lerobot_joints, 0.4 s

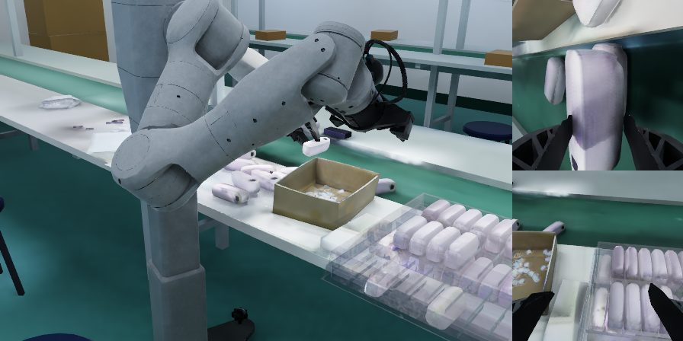R joints -132 -63 168 -130 15 48 83, 252 -403 287, 74 30 -60, 38 -92 1, 82. L joints 11 -44 27 -65 37 -44 16, 500 134 71, 17 -75 -63, -12 62 -77, 44. Camera -390 -1051 557, 46 81 -36, 87 -50 0
{"right_j1.pos": -131.8, "right_j2.pos": -63.1, "right_j3.pos": 167.7, "right_j4.pos": -129.6, "right_j5.pos": 15.1, "right_j6.pos": 48.3, "right_j7.pos": 82.6, "right_grip.pos": 100, "left_j1.pos": 11.2, "left_j2.pos": -44.5, "left_j3.pos": 27.4, "left_j4.pos": -64.7, "left_j5.pos": 36.7, "left_j6.pos": -44.0, "left_j7.pos": 16.0, "left_grip.pos": 53}

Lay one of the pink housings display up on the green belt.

{"right_j1.pos": -131.8, "right_j2.pos": -63.1, "right_j3.pos": 167.7, "right_j4.pos": -129.6, "right_j5.pos": 15.1, "right_j6.pos": 48.3, "right_j7.pos": 82.6, "right_grip.pos": 100, "left_j1.pos": 22.6, "left_j2.pos": -51.0, "left_j3.pos": 26.3, "left_j4.pos": -50.9, "left_j5.pos": 39.5, "left_j6.pos": -41.0, "left_j7.pos": 29.0, "left_grip.pos": 34}
